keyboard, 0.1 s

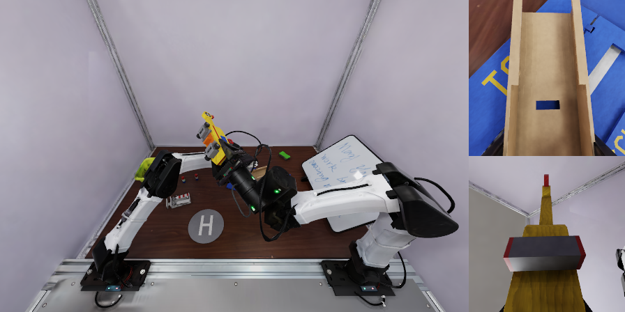R -47 260 358, -59 -39 71, -60 80 -6, 44. L 60 621 587, 58 79 20, 32 0 -95, 64. Camera 651, 0 63 78, 100 1 0

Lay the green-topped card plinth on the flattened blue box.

R> x44 L> x16
